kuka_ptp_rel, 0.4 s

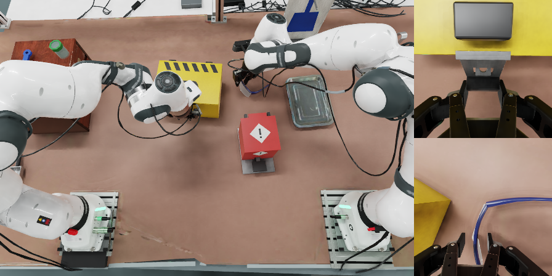R joints 21 45 14 -93 10 139 2, 564 -114 37, -10 26 -96, 33 -90 -27, 42. L joints -18 16 -28 -134 24 150 -61, 372 137 99, 14 0 -99, -10 -100 -1, 45. Camera -39 5 1038, 32 4 -95, -1 -100 -5

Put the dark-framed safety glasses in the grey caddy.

R: PTP_REL {A1 0.16, A2 0.04, A3 -0.26, A4 0.14, A5 0.68, A6 -0.20, A7 -0.37}
R: GRIP(0.1)
L: PTP_REL {A1 3.15, A2 -4.66, A3 -3.22, A4 3.33, A5 -8.43, A6 -8.26, A7 7.13}
L: GRIP(4.9)
